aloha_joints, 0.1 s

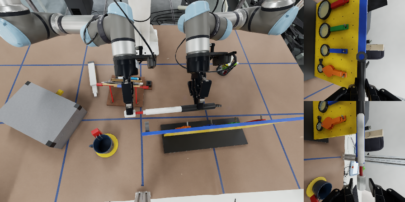R joints 36 -40 94 -76 62 -33, 679 -40 356, 85 5 -52, 52 4 85, 46. L joints -41 -125 -108 -102 -64 206, 668 199 355, 86 4 -52, 51 4 86, 22. Camera 849 3 804, -41 7 -91, 6 100 5
[-0.718, -2.180, -1.877, -1.780, -1.121, 3.599, 0.25, 0.625, -0.693, 1.636, -1.330, 1.079, -0.568, 0.52]

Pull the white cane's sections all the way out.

[-0.718, -2.180, -1.877, -1.780, -1.121, 3.599, 0.00, 0.631, -0.689, 1.618, -1.312, 1.084, -0.573, 0.53]
